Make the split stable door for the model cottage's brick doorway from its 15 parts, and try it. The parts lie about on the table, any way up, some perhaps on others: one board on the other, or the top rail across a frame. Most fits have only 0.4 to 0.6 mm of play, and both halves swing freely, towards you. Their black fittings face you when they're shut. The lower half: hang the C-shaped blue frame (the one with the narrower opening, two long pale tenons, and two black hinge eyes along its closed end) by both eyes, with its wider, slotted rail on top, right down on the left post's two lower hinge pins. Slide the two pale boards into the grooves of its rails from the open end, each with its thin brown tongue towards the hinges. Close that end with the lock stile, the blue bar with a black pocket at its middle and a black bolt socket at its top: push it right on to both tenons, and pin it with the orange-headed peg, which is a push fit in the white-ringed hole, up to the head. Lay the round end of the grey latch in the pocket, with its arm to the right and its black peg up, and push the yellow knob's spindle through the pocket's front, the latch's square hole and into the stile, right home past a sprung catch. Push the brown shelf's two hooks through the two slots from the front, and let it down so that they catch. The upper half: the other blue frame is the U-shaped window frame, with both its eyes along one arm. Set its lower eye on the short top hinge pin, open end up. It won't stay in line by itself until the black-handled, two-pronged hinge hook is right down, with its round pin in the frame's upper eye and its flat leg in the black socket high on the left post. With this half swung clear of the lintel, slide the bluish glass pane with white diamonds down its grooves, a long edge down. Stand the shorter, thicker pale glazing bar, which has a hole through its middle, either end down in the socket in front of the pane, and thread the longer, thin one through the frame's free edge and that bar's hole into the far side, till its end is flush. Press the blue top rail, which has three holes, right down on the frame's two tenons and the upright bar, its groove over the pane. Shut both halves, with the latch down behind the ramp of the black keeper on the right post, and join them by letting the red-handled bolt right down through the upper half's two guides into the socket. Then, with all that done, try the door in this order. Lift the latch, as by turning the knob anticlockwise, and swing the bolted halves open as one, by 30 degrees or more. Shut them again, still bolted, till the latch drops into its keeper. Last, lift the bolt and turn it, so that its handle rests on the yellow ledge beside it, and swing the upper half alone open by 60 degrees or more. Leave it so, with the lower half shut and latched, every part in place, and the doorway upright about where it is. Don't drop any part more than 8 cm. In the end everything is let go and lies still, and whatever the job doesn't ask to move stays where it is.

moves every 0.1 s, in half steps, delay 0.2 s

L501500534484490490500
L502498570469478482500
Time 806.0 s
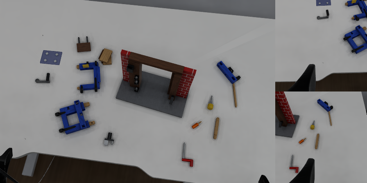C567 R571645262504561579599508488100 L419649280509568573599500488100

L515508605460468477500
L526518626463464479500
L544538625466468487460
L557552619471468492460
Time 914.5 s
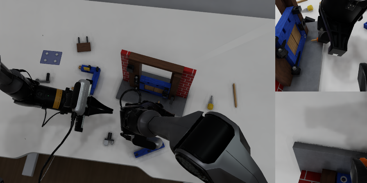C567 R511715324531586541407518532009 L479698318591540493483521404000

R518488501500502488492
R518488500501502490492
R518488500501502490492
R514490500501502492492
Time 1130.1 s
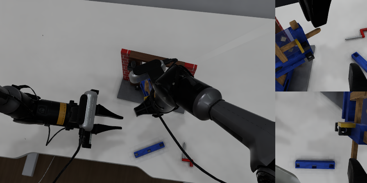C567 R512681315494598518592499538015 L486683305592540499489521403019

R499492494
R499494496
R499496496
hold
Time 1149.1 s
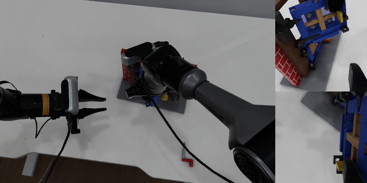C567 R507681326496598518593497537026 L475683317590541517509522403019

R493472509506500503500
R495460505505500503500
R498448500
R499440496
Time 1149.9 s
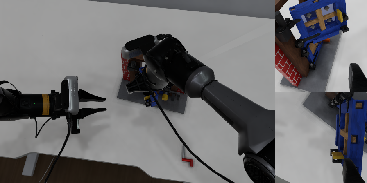C567 R508670326494598521593498537026 L475683317590541517509522403019

R498496500
R498496500
R498496500
R498496502
R498496500
hold
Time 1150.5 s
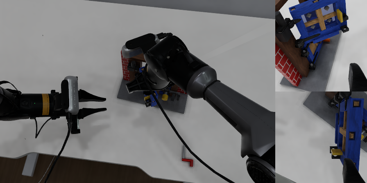C567 R507669325494598521593498537026 L475683317590541517509522403019

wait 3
R515468520509506505500 L529502520487482494500
R530436540516512510500 L560504540474464487500
R548402556524520515500 L580514552459444483481
R563386564527524518500 L582526553453434482481
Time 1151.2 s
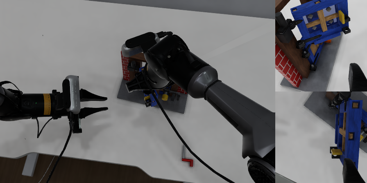C567 R508666326493597523593499536026 L478683319590540519513519403019

R573380559529526518500 L571540543449428485494
R576382552529524516500 L559548532450426487500
R570398541526522513500 L543554516454426488500
R561412532522520511500 L529560504456430492500
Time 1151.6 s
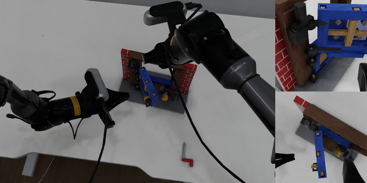C567 R519645337486590541597504523026 L493687326582539542550490414000

R539448519513512506500 L523546507471452496500
R522476511506508503500 L524528513484472498500
R509496505 L517516510492488501500
R506502503 L508514503494494503500
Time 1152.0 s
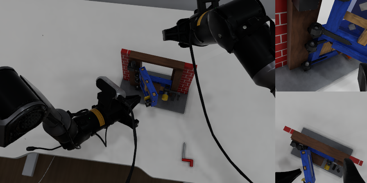C567 R525634340485585550598507517026 L497693327569544557570475433000

R506502503 L500514498494498503500
R506502503 L499514496
R506502503 L499512496
R505502503 L497512496
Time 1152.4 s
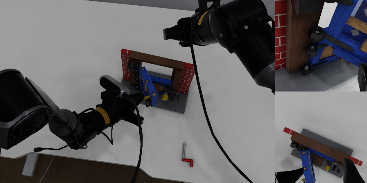C567 R526634340485585550598507516026 L499694328568544559572474436000

R505502503 L499510496
R502502502 L500506498
hold
hold
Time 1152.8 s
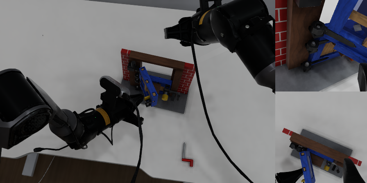C567 R526634340486585551599507515026 L499695327567546558573474437000

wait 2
L506500503
L511500505
L515498508
L517498510
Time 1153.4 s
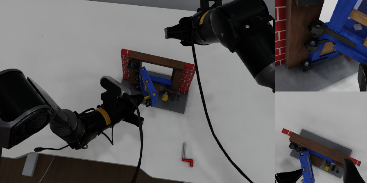C567 R526633340486585551599507515026 L500695328567546558573474436000

L522500513
L527500518
L531498518
L531496518
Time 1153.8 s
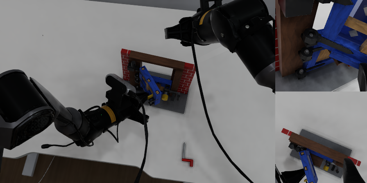C567 R526634340486585551599507515026 L503695329568546558572473436000

L531496518
L531496518
L525498523
L522500527
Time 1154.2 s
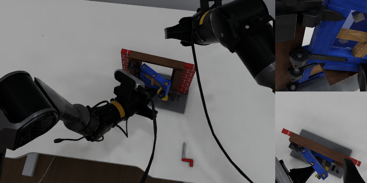C567 R526634340486585551599507515026 L509694333568546558573473437000

L513500524
L505500522
L500500518
L500500518
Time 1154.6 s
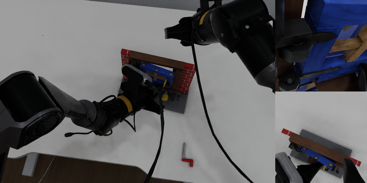C567 R526634340486585551599507515026 L513694336567546558573472437000

L500500512
L499498508
L499498504
L497498505
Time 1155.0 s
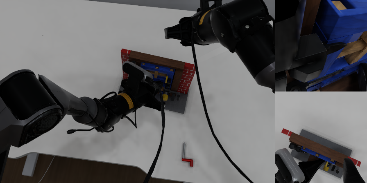C567 R526634340486585551599507515026 L513694338567547558573472438000

L497498505
L497498505
hold
L496500484
L491500467
L490500471
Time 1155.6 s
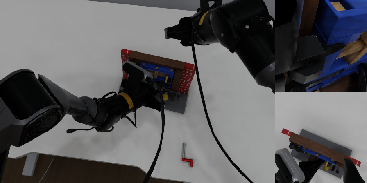C567 R526634340486585551599507515026 L513694338567547558573473437000

L495494480
L497488492
L497488496
L497490496
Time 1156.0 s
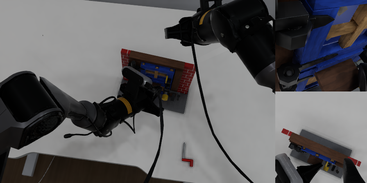C567 R526634340486585551599507515026 L512696334567548557573474437000

L497492496
L497494496
L500496498
hold
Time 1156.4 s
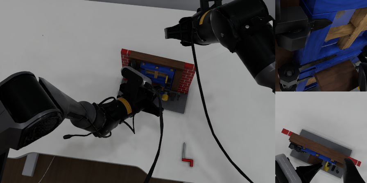C567 R526634340486585551599507515026 L512695334567547558573474437000

hold
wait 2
L511474478517518508500
L524448456534536515500
L531422445551548519500
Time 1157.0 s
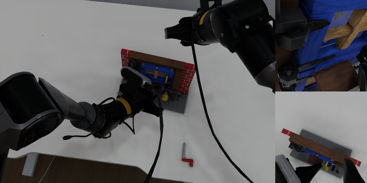C567 R526634340486585551599507515026 L512694334567546558573474436000

L532410443557552520500
L510406499543524504500
L492406556525496488500
L469416599502472471500
